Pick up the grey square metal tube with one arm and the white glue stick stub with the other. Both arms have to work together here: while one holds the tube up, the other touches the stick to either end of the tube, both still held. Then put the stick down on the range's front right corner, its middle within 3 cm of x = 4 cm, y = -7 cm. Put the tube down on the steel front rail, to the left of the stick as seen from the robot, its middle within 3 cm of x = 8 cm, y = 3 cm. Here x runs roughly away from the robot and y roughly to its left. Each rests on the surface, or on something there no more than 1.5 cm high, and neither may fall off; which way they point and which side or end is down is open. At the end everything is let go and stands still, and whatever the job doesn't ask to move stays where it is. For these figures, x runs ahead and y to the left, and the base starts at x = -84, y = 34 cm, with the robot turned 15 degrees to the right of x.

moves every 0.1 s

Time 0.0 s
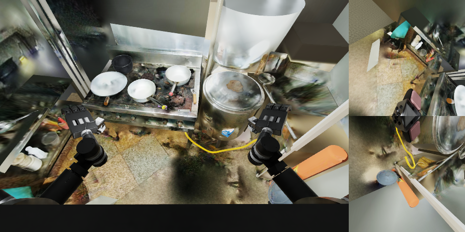C553 R624693373487565575599504514117e621647255 L377693372519562576598490483122e379647255 E500554

R489499496501497501500 L511498498501503500491 B500500499
R479497492502494502500 L523495496502506500491
R471497488502492503490 L532494494502508501496
R466496486502491503490 L538493493503510501495
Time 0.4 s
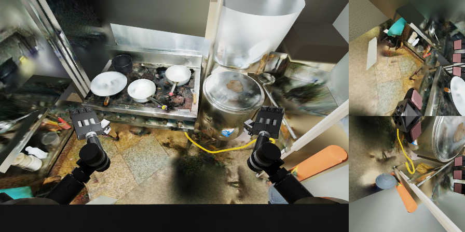C553 R614692369477562575597507524107e622648249 L388690370526560575596492473108e380648252 E500554

R456495482503488504491 L549491491504513501493
R447494479504485505490 L558490489504515501492
R444494477504485505492 L561489488504515501492
R443494476504485506490 L562488488504516501491
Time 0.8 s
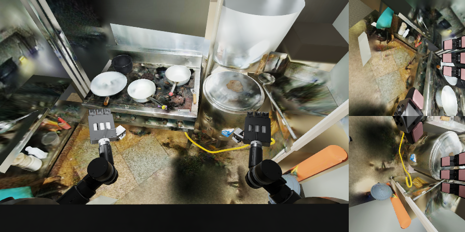C553 R590689360456554572588513545087e624649240 L414686366542556571587496452092e382649247 E500554

R442494476504484506491 L563488489505516501493
R443493477504484505490 L562488489505516501491
R443493477504485505491 L562488488504516501493
R443493477504485505489 L562488488505516501492
